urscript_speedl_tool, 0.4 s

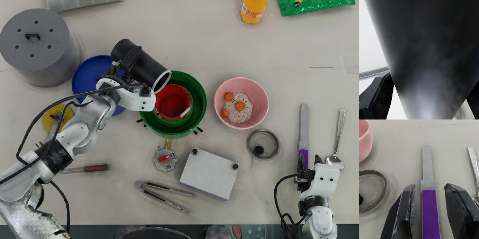R 301 867 167, 10 36 93, 99 -1 -10, 29. L -95 755 362, 40 34 85, -22 94 -27, 62. Camera 923, 0 96 29, 100 0 0

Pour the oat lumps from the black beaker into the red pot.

speedl(in_tool([0.000, 0.000, 0.000, 0.00, 0.00, 0.00]), a=5) # right
rq_move(165) # right
speedl(in_tool([-0.002, 0.002, 0.000, 0.00, 0.00, 0.00]), a=5) # left
rq_move(190) # left
